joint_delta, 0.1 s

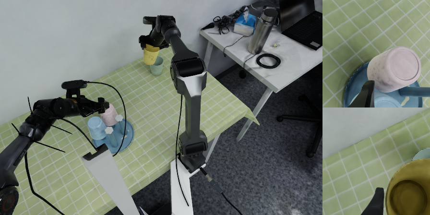R joints -21 108 -97 12 53 0, 467 -448 220, 52 -5 -85, -40 -90 -19, 75. L joints -46 103 -87 -15 38 -2, 319 -86 215, 30 -58 -76, -65 -71 28, 90. Camera -208 -3 878, 46 -34 -82, -59 -81 0

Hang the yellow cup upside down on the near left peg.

R500443556564543533489 L528464536405506517501
